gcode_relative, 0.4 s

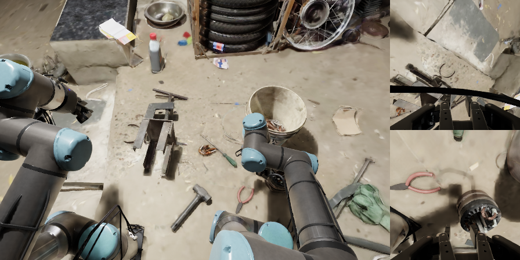R 263 -346 139, -25 -41 -88, 78 -62 7, 39. L 377 342 437, 49 -1 -87, 70 60 39, 30. Camera -88 -15 989, 56 -1 -83, -1 -100 1

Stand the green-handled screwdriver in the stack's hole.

T1 G91 G1 X30.8 Y32.8 Z-37.8 A8.8 B-6.9 C-3.6 S39.7
T2 G91 G1 X0.0 Y0.0 Z0.0 A0.0 B0.0 C0.0 S29.5
